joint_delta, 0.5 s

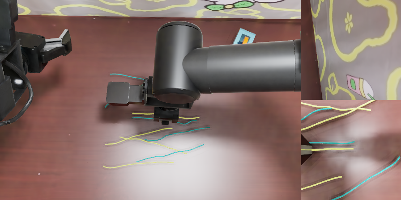R joints -77 -17 107 -97 -70 71 0, 334 -36 21, 1 0 -100, 100 -6 1, 1. L joints -1 13 5 -142 26 83 8, 462 223 218, 81 -12 -58, -15 -99 0, 107. Camera 135 3 842, 27 0 -96, 2 -100 1

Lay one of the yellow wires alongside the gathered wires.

R501504506504508494506512
